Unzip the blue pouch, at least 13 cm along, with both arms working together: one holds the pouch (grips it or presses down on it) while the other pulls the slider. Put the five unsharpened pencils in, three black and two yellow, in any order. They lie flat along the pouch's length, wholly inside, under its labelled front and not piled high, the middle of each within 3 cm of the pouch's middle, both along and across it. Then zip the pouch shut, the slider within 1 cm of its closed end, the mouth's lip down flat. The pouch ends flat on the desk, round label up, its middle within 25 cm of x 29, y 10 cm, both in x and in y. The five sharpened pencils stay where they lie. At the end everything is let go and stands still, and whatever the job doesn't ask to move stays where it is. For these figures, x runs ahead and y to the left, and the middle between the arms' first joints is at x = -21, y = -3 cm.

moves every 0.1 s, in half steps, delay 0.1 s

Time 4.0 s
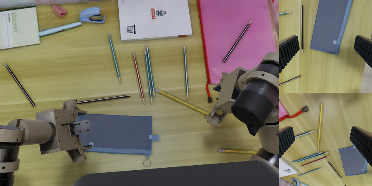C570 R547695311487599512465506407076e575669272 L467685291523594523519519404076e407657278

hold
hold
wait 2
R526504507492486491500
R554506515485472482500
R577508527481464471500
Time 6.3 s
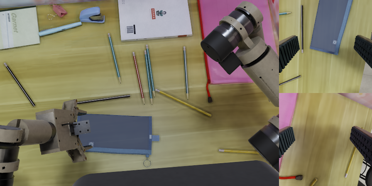C570 R587700323542589484529470409076e585658289 L466685291523594524519519404076e407658278

L503502497e548536468
Le553534464
Le561534457
L497502497
L496504495
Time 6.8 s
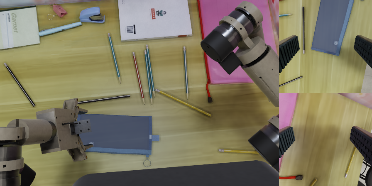C570 R587700323542589484529470409076e585658289 L467684291524594524519520404076e416664271

L493504498
L496502498
hold
hold
hold
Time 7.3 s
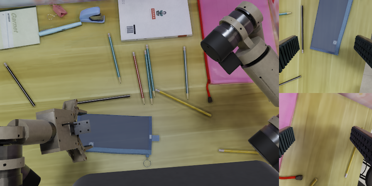C570 R587700323542589484529470409076e585658289 L467685291523594523519519404076e419666269

hold
hold
hold
hold
Le524508485
hold
